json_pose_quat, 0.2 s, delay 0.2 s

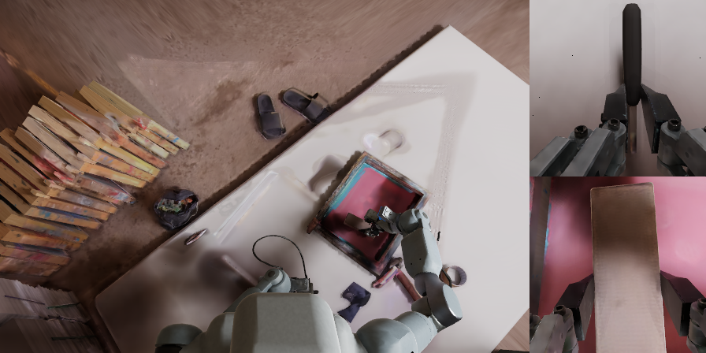R 474 -386 48, 21 38 -90, 87 -49 -1, 50. L 197 -116 36, 0 -37 -93, -100 -3 1, 12. Camera 53 22 1569, 39 1 -92, 0 -100 -1
{"right": {"position": [0.474, -0.386, 0.048], "rotation": [0.116, -0.841, -0.492, -0.190], "gripper": 0.050}, "left": {"position": [0.197, -0.116, 0.036], "rotation": [0.137, 0.704, -0.684, 0.130], "gripper": 0.012}}

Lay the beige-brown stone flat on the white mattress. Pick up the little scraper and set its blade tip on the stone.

{"right": {"position": [0.470, -0.334, 0.106], "rotation": [0.116, -0.840, -0.491, -0.199], "gripper": 0.008}, "left": {"position": [0.214, -0.080, 0.081], "rotation": [0.178, 0.651, -0.724, 0.144], "gripper": 0.000}}
